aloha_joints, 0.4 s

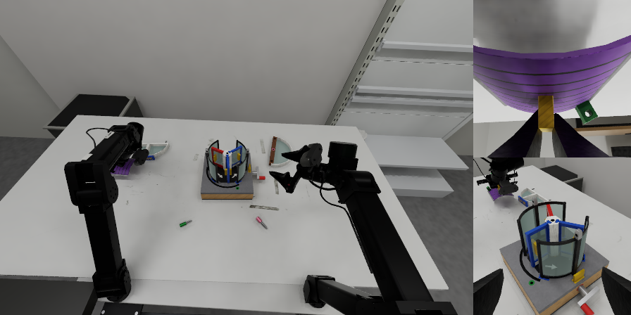R joints 2 75 73 -38 -51 -30, 325 -177 255, 51 78 -38, 84 -55 -1, 87. L joints 7 126 110 -61 -44 107, 446 484 76, 4 70 -71, -100 6 1, 10. Camera -59 -33 739, 64 -1 -77, 2 -100 3
[0.122, 2.195, 1.912, -1.071, -0.771, 1.867, 0.11, 0.028, 1.308, 1.267, -0.660, -0.891, -0.532, 0.99]

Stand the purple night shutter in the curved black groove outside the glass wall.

[0.083, 2.139, 1.905, -1.131, -0.594, 1.745, 0.00, 0.028, 1.308, 1.267, -0.660, -0.891, -0.532, 1.00]
